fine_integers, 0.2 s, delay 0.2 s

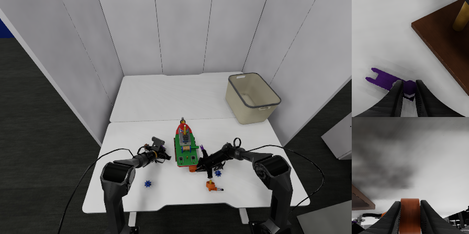R 312 -44 43, -7 69 -72, -100 -5 5, 22. L 441 154 45, 61 -36 -70, -51 -86 0, 14. Camera -45 70 929, 65 0 -76, -3 -100 -3
31232,-4387,4274,-18236,17696,7858,2202,44116,15443,4450,26241,-7182,11023,1421

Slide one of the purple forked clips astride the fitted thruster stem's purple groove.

31242,-4393,4254,-18227,17708,7836,0,38095,13070,13820,24713,-8435,12145,0
